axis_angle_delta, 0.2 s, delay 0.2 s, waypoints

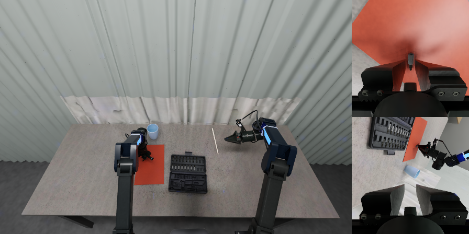R 458 -240 240, 16 87 -46, -30 49 82, 21. L 478 253 30, -1 0 -100, -70 -71 1, 16. Camera -56 67 1016, 67 -2 -74, -3 -100 0

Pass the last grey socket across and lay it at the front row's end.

right position: 0.0 0.0 0.1; rotation: -0.35 -0.83 0.44 0.4; gripper: 2.2
left position: 0.2 0.0 -1.5; rotation: -0.10 -0.83 0.55 0.6
